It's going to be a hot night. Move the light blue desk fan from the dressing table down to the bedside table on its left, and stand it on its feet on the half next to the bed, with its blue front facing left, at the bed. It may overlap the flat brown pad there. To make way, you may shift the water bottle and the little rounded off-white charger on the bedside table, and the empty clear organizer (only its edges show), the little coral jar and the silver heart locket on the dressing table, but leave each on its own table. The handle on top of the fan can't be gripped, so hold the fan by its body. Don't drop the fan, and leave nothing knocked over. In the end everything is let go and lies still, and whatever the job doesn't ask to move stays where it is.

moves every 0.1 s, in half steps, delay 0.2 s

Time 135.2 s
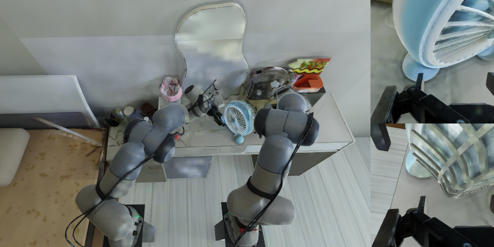C559 R599788411430571496483489598087e587664342 L557785421565575488513474404086e461683337

R477510528500492498500 L531510531502492500500
R481512530500492496500 L531512531502492500500
R488514527500494496500 L524508524
R492516519498494496500 L520506520
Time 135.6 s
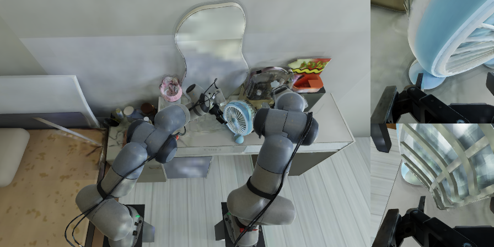C559 R594788412429570494480488597087e587664342 L560785425565575490516473405086e462687338

R491516511 L517502518
R493518509 L513500511
R491518511 L511500507
R491516515 L510500499
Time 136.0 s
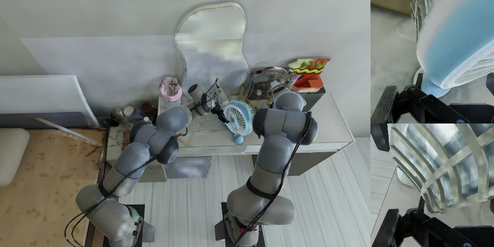C559 R593787414430571494479488597087e586665342 L563786427566575492518474405086e463691339

R486516521 L515500493
R486516519 L515500493
R484516525 L517500489
R480516526 L519498488
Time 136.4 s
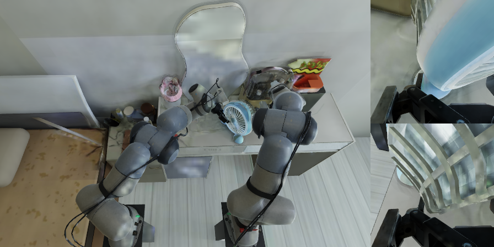C559 R593787414430571493479488597087e586665342 L564786427565575491517474405086e464692339

R480516526 L517498491
R478516526 L519498490
R473516528 L523498488
R473516528 L523498488
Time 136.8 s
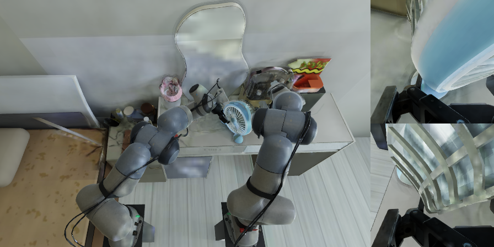C559 R593788415431572493478488597088e585665343 L564786426565576491518474405087e464692339

R473516528 L523498488
R474514526 L523498488
R474514526 L523498488
R474514526 L521496488
R474514526 L521496488
R476510522 L521496488
R478508520 L523496486
R481502514 L524494484
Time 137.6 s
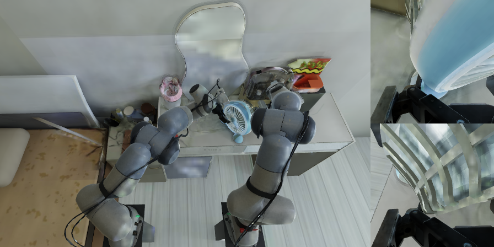C559 R592789416432572492477489597088e585666344 L564786427564576492518474405087e464692339

R485498511 L526494484
R487494509501504506500 L526494482
R487492507501504506500 L524494482
R485492507501502506500 L524494482
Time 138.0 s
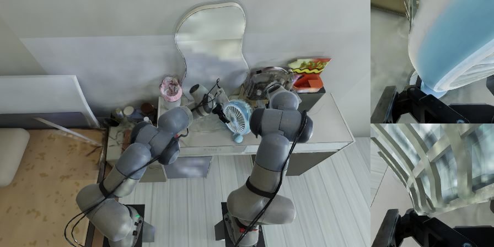C559 R591790417432573491476490597088e584667345 L564787427564576493519475405087e464692339

R485490507501502506500 L524494482
R485490507501502506500 L522494482
R485490507501502506500 L522494482
R485490507501502506500 L524494482
R485490507501504506500 L522494482
R485490507502504504500 L522494482
R485490507502504504500 L522494482
R485490507502504504500 L522494482
R483484507502504504500 L524486482
R479476506502504504500 L526480480
R476462504502504504500 L526464478
R472446503502504504500 L526450476
R466426503501504506500 L524428474
R460406500501504506500 L525408470
R448386495499504506500 L517388461
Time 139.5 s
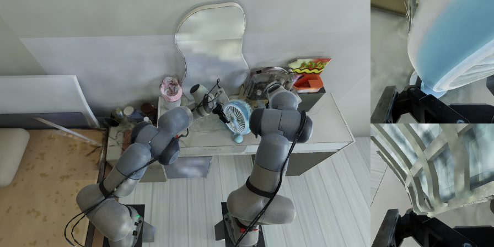C559 R591790417432573491476490597088e584667345 L564786427564577493519476405087e464691338

R437374488499504506500 L512376453494502495500
R416370478497504506500 L495376441494504495500
R396372471497506506500 L482378430492506495500
R404400469497506508500 L490406431490506495500
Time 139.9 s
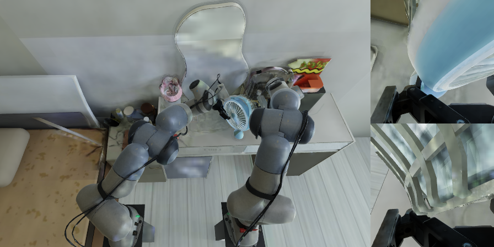C559 R590780419433573492476488596088e582662341 L563776429564577496520478404087e463685337

R393416464497506508500 L478422426491508493500
R385430464497508508500 L469434425491510493500
R398446469497508506500 L482450430493510491500
R386452470499508506500 L470456431495512491500
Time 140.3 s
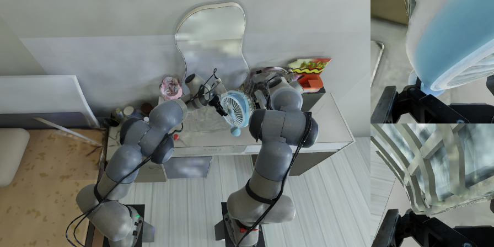C559 R582769417432573492477489597088e579655335 L555765427563578495521478405087e459674333

R378454469501510506500 L462458432495514490500
R394458474501510506500 L478460436495514490500
R384458474501512508500 L470458435495514488500
R378458473503512508500 L463456437497514488500
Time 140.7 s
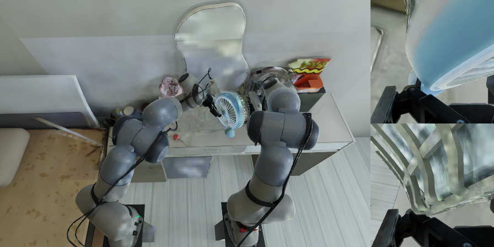C559 R573767414433574492478491597088e575650330 L545764424561579494520477405087e455667331

R395460479503512510500 L481458440497514488500
R388460476503512510500 L473458437497514488500
R382458475503512508500 L468456435497514486500
R397458481505510509500 L483458438497512486500
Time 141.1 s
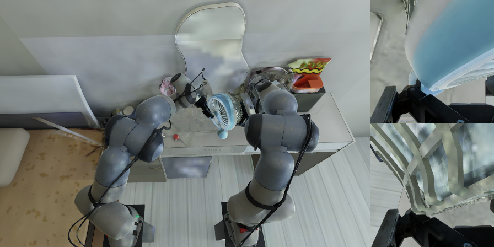C559 R562767412433574493480491598088e572647326 L535764422560579492517477404087e450663330

R390458478505510509500 L473456437495512486500
R382456477505512509500 L469456437495514486500
R397458481505510509500 L485456438495512486500
R390458478505510509500 L477456438495512486500
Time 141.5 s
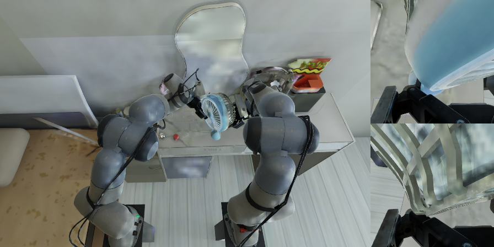C559 R552767409433574495483491598088e570645322 L525764421560580490515477404087e446659328

R384458478505510509500 L471456437495512486500
R399458481505510509500 L487456441495512486500
R391458480503510506500 L479456440495512486500
R383458482505510507500 L473456439495512486500
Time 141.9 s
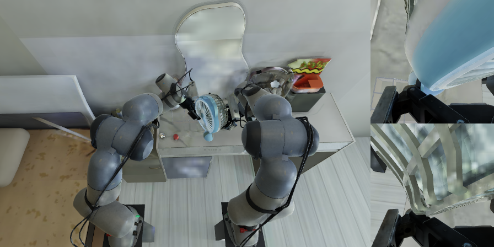C559 R542767407432573497486491599088e568643318 L515764419560579489513477403087e442656327

R399458485505508507500 L489456443495510486500
R389458484505508507500 L481458442495512488500
R383458484503508506500 L475458442495512488500
R399460487505508507500 L491458443495510488500
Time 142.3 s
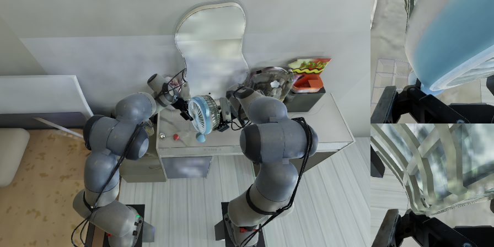C559 R531767405432574499488491599088e566641316 L505764418560579488510477403087e438653325

R391460486503508506500 L483458442493510485500
R385460486505508507500 L477458444493510485500
R401460489505508507500 L493458445493510485500
R392460490505508507500 L485458446495510486500
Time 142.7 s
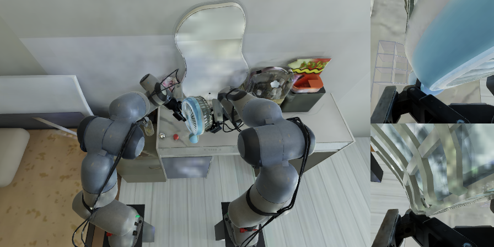C559 R521767403432574500491491599088e563641314 L495764417559579486508477403087e435651325

R388460490505506507500 L479458446495510486500
R404460493505506507500 L495458447495510486500
R396460493503506506500 L487458447493510485500
R388462494505506507500 L479460448493510485500
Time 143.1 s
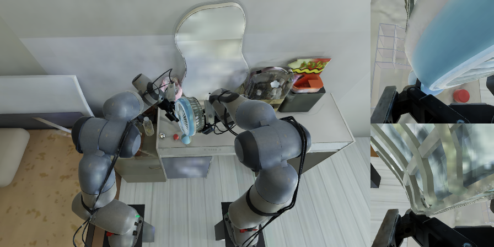C559 R510768402432573502493491599088e561640313 L485764416559579485506477403087e431650324

R406462498505506507500 L494460449495508486500
R398464499505504507500 L486462451495508486500
R390466500505504507500 L478464452495508486500
R405468504505502507500 L494464453495508488500
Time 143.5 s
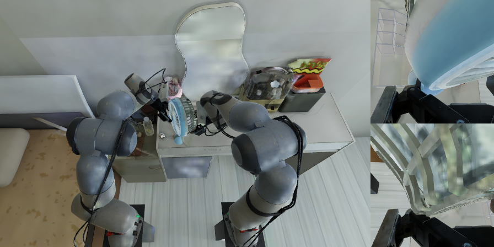C559 R500768400432573504496491600088e558640312 L475764415558579483503477403087e428650324

R395470507505502507500 L482468456495508486500
R387472510505502507500 L474468457495508486500
R400472513505502507500 L487468461495506486500
R392472515505502507500 L479470462495508486500
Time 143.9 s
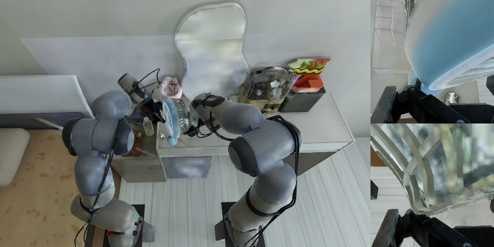C559 R490768399432573506499492600088e555641312 L466764414558579481501476403087e426649324

R386474516508502505500 L473470463497508486500
R404472518508502505500 L491470465497508486500
R394474519508502505500 L481470464497508486500
R388474520505502507500 L475472466495508486500
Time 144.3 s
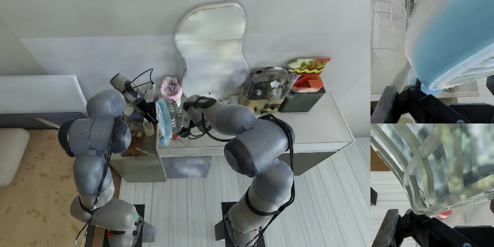C559 R480768398432573507501492600088e552642313 L455765413557579480499476403087e423649324

R404474522505502507500 L491470467495508486500
R396476523505504507500 L483472468495508486500
R389476524507504507500 L476472472495510484500
R407476526507504507500 L495472471495510484500
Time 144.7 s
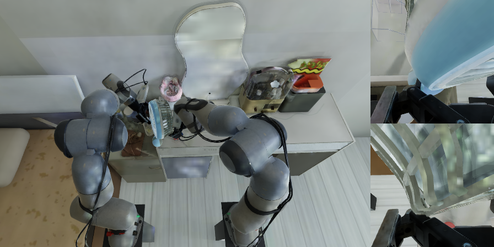C559 R469768396432573507502492600088e548644314 L445765412557580479499476403087e420649325

R399476527508506505500 L484474473495510484500
R391478528508506505500 L478476474495510484500
R409476530506506505500 L494476475495510484500
R399478531506506505500 L484478474494510481500
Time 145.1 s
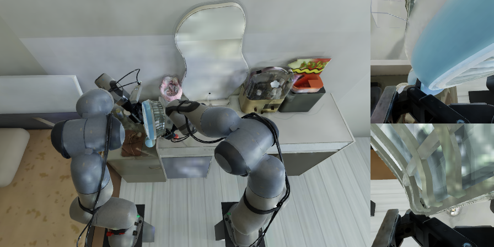C559 R459769395432573508503492600088e544646315 L435765412556580479497476403087e418649325

R393480533507506507500 L478482476494510481500
R409478534507504507500 L494482475494508481500
R400482535507504507500 L484486476493508483500
R394484537508506505500 L478490476493508483500
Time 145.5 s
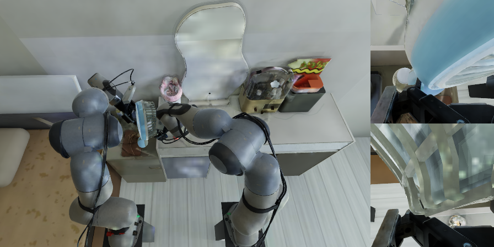C559 R448770394433574509505492600088e539648317 L425766412555580477495476403087e415651327

R410480538510506505500 L494488477493508483500
R402486539510506505500e463540529 L484494476494508481500
R396490539509504507500e459546532 L478502476494508481500
R412482542509504507500 L492498475494508481500
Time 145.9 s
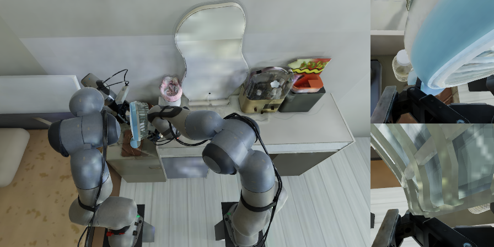C559 R438772394433574510507493599088e533652319 L415767412555580476493476403087e412653330

R408486546509502507500 L484508476493508483500
R405488550511502507500 L476516478493508483500
R419480551514502505500 L488512477493508483500
R413486552514502505500 L478524476493508483500
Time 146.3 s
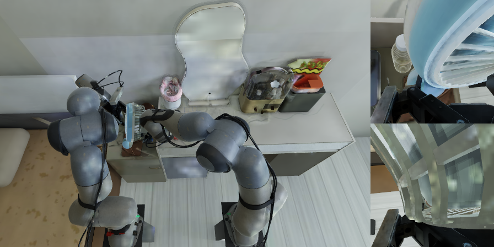C559 R429777393433574510509494599088e528658322 L407770412555580475491476403087e409656332

R409492552514502505500 L472532475493508483500
R423484553514500505500 L484524474495506484500
R421492555514500505500 L478534476495506484500
R417498557516500505500 L474540478495508484500
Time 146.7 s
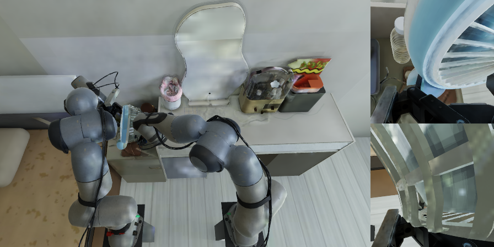C559 R420783392434574511511495599088e522664324 L399774412555580474490476404087e406660336

R431488558516500505500 L488530479495508484500
R426496560516500505500 L482538480495508486500
R422502559516500505500 L478546480495508486500
R435490558516500505500 L488534479495506486500
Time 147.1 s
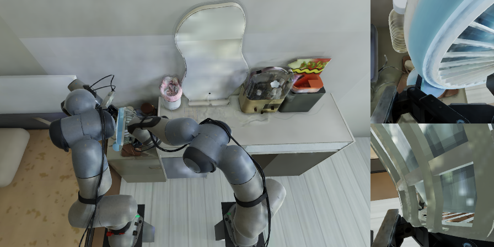C559 R412789392434574511512495599088e517672326 L391781412555580474489476404087e403665340

R428498560516500505500 L482540478495506484500
R422504559516500505500 L476546480495506484500
R434490560516500503500 L486534479495506484500
R428500562518500504500 L482542480495506484500
